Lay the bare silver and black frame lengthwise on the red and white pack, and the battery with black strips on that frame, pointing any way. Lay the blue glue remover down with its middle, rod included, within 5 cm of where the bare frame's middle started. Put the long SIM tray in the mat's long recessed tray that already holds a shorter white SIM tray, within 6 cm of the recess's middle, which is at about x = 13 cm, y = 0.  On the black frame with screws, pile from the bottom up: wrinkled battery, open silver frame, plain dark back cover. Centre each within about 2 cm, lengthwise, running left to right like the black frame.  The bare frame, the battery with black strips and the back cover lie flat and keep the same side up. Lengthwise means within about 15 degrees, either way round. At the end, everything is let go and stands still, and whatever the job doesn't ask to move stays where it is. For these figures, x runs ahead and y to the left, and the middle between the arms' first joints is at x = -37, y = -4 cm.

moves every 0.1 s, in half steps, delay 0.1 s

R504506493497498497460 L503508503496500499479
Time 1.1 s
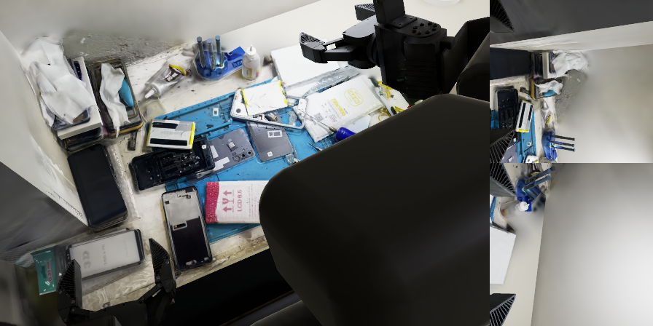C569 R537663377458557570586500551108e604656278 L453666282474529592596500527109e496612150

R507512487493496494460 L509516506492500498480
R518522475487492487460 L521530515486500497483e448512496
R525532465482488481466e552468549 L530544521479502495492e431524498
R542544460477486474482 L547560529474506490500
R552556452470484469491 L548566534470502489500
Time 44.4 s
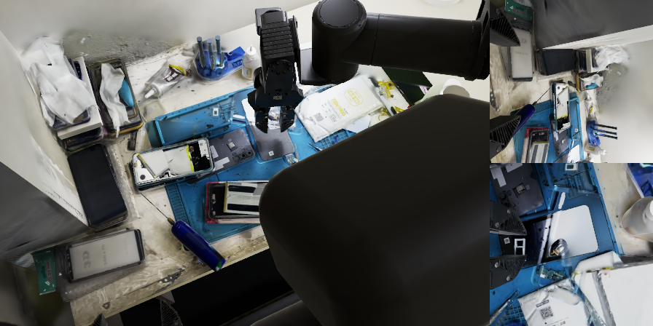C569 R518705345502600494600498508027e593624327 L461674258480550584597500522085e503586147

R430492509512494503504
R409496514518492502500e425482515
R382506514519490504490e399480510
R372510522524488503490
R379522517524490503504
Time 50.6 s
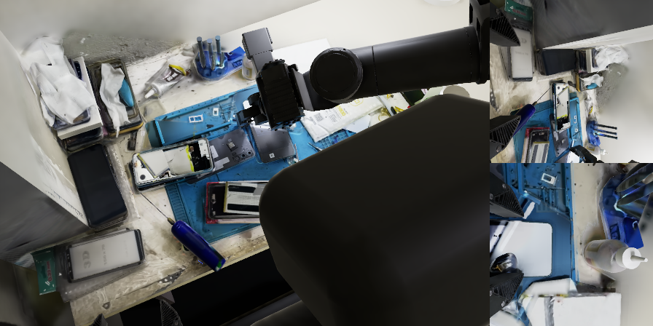C569 R512714356490594532595500531071e596621328 L461674258480550584597500522085e503586147

R494452509
R494478509e504502499
R499494504
R500496502
R501496504
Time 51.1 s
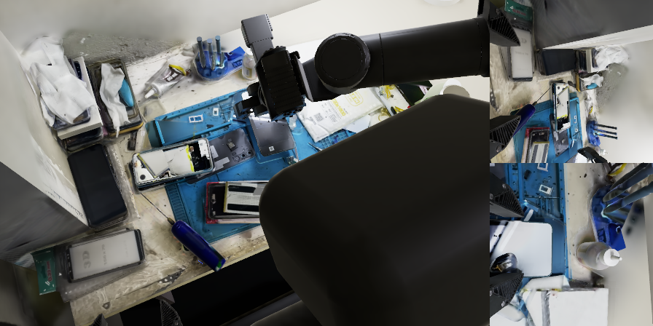C569 R511707357489594532595501531071e597619329 L461674258480550584597500522085e503586147

R501496504
R499498504
hold
hold
hold
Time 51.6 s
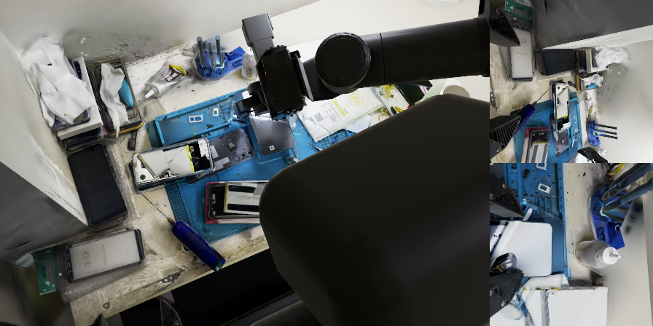C569 R512707357489594532595500530071e598619329 L461674258480550584597500522085e503586147

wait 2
R485496493500488500500
R473490484500478500500
R449486472502462500500
R437488463502450500500
R424490456500442500500
R420490457500440500500
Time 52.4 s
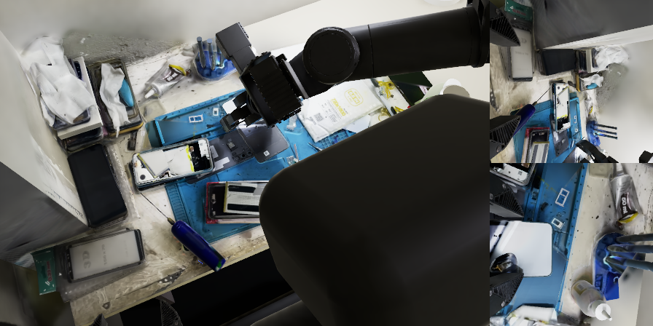C569 R501705351480594528582501558071e592616331 L461674258480550584597500522085e503586147

R416492456500438500500
R418494456502438499500e425486503
R418498454502438499500e422488499
R415498450500438500500
R416500454500438500500
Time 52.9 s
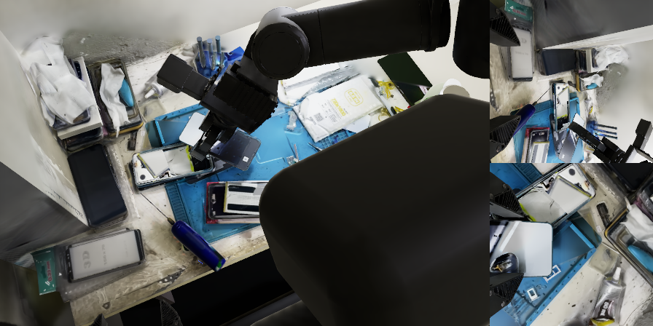C569 R480704339468594512538501593071e574611333 L461674258480550584597500522085e503586147

R420504455500438498500
R426512456502442499500
R429516459502444499500e424490474
R448522467502454499500e442502474
R461524473500466500500
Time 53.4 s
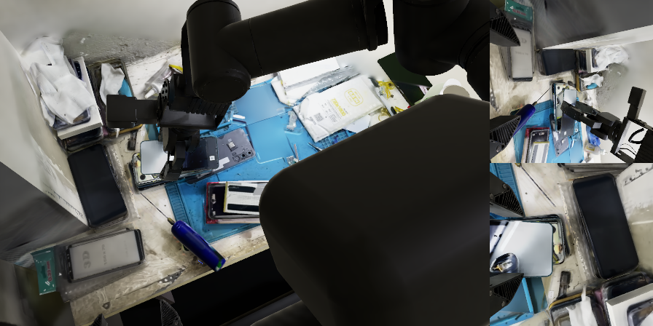C569 R461706328466594495486500599071e554606329 L461674258480550584597500522085e503586147

R485526484500482500500
R499522498
R502514499
R501510494
R499504494498500500514
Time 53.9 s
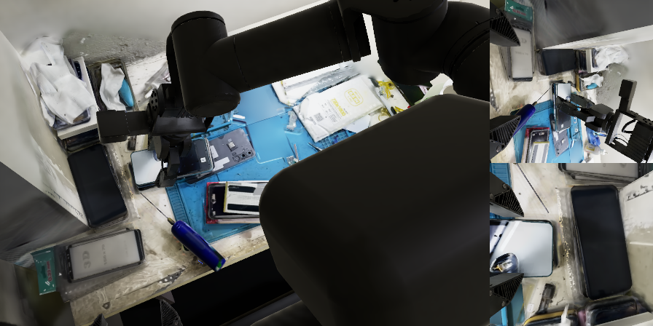C569 R458710326466594492475499597071e549607327 L461674258480550584597500522085e503586147

R501504496499500498514e503516497
R501502496500500498511e503514497
R498502489498500501505
hold
R505502505
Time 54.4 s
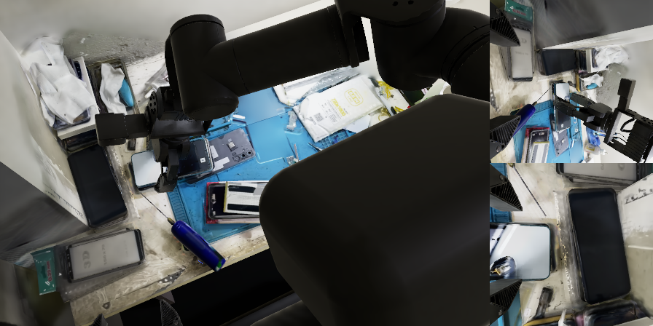C569 R457711325466594491475500597083e549609326 L461674258480550584597500522085e503586147

R503500505
hold
hold
hold
hold
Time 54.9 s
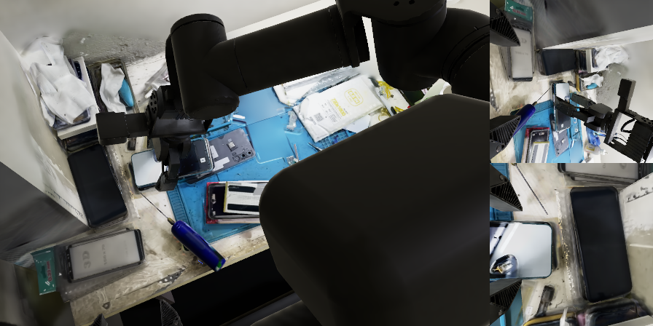C569 R457711326467594491475500597083e550608326 L461674258480550584597500522085e503586147

hold
R500488500
R500476500
R503448505
R506426510
R511416515
R515416516e532472522
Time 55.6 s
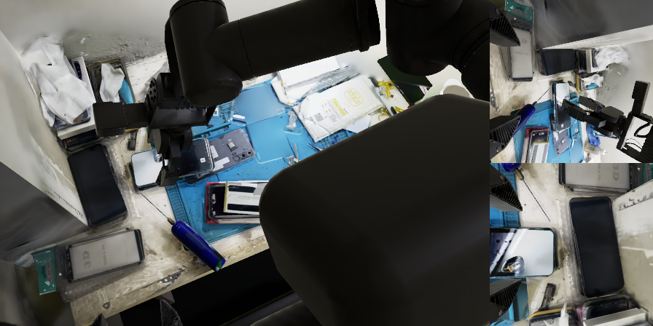C569 R459703325467594490474501597083e552605329 L461674258480550584597500522085e503586147

R513438513e525484514
R505460505
R504484501
R501492504
R500496502
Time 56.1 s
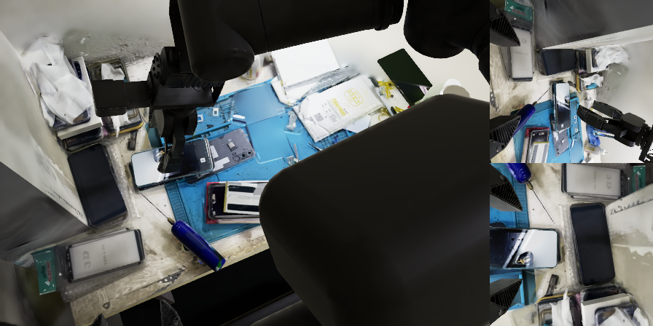C569 R462690327467594491474500597083e557600332 L461674258480550584597500522085e503586147

hold
R499498504
hold
hold
hold
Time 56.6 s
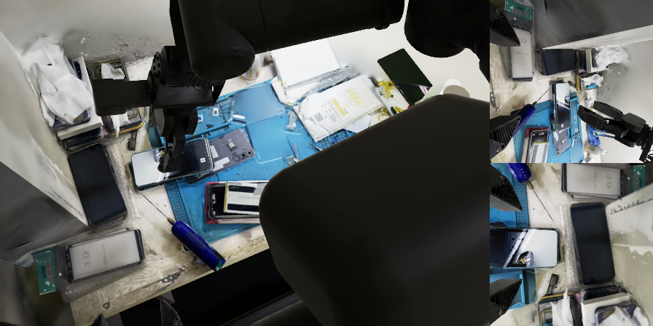C569 R462690327467594491474500597083e557600332 L461674258480550584597500522085e503586147

hold
hold
hold
hold
hold
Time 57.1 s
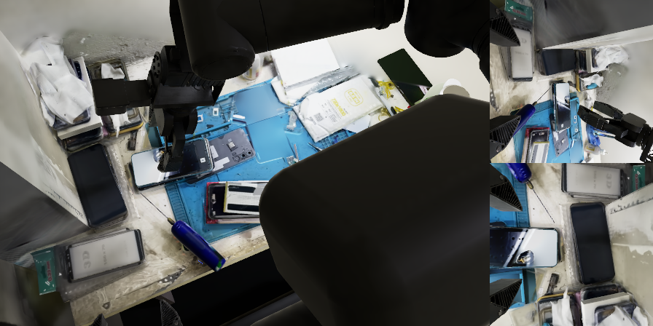C569 R462690327467594491474500597083e557600332 L461674258480550584597500522085e503586147

hold
hold
hold
hold
hold
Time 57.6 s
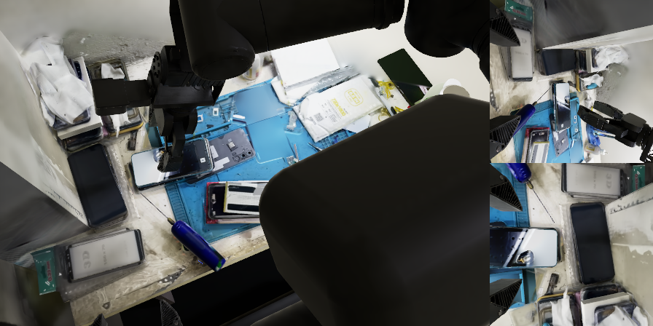C569 R462690327467594491474500597083e557600332 L461674258480550584597500522085e503586147

done
